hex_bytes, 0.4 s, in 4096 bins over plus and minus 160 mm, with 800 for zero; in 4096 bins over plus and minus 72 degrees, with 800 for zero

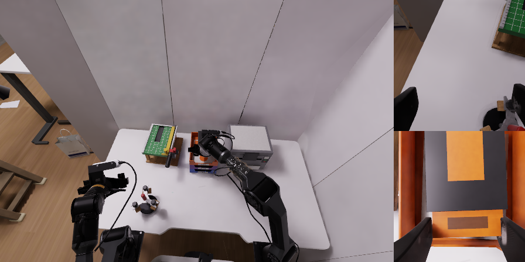R 53 805 496, -1 93 37, 100 1 -1, 60. L -328 691 305, -18 71 68, 97 2 24, 88. Camera 972, 1 79 62, 100 -2 0

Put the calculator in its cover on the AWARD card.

74C7F69AB8067E0802CED8008008008008008001E6
